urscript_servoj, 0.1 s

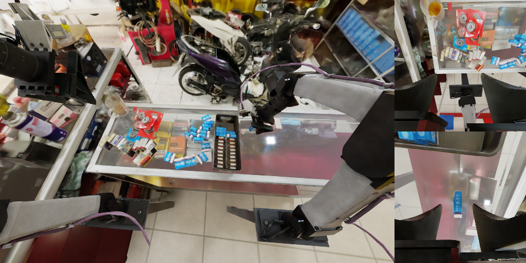R joints 7 116 87 -61 -21 -86, 369 -236 38, -5 36 -93, 100 6 -3, 62. L joints 11 85 109 -87 6 10, 274 353 300, 47 -2 -88, -1 -100 1, 87. Camera 53 5 550, 47 5 -88, 6 -100 -2
servoj([0.1207, 2.0227, 1.5146, -1.0650, -0.3703, -1.4979]) # right
rq_move(74) # right
servoj([0.1916, 1.4855, 1.9097, -1.5172, 0.1056, 0.1771]) # left
rq_move(0) # left

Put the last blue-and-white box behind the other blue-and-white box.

servoj([0.1274, 2.0232, 1.5155, -1.0546, -0.3702, -1.5079]) # right
